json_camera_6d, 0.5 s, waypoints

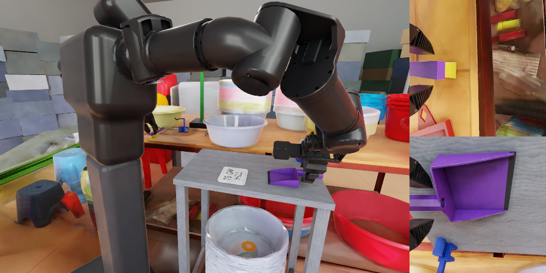R 356 127 717, 19 49 85, 19 -87 45, 43. L -325 -29 1259, 17 70 69, -94 -10 33, 43. Camera 360, 0 -96 -28
{"right": {"position": [0.356, 0.127, 0.717], "rotation": [-0.962, -0.078, 0.262, 0.194, -0.870, 0.454], "gripper": 0.043}, "left": {"position": [-0.325, -0.029, 1.259], "rotation": [-0.304, 0.707, -0.638, -0.938, -0.104, 0.332], "gripper": 0.043}}

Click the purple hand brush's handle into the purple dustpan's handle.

{"right": {"position": [0.357, 0.131, 0.721], "rotation": [-0.962, -0.084, 0.260, 0.199, -0.867, 0.458], "gripper": 0.000}, "left": {"position": [-0.325, -0.024, 1.262], "rotation": [-0.302, 0.705, -0.641, -0.938, -0.100, 0.332], "gripper": 0.000}}
